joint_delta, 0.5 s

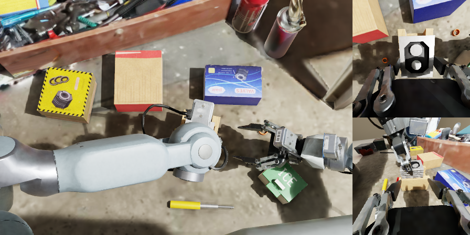R joints -69 41 -11 83 22 22 -35, 305 -108 137, 31 85 -42, 94 -35 0, 72. L joints 18 -64 68 -98 -109 18 -65, 332 -12 104, 25 -9 -96, -33 -94 0, 72. Camera 110 67 1177, 26 -3 -97, -13 -99 0

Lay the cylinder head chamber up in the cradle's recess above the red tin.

R500500500500500500500501 L502499502504502499503459
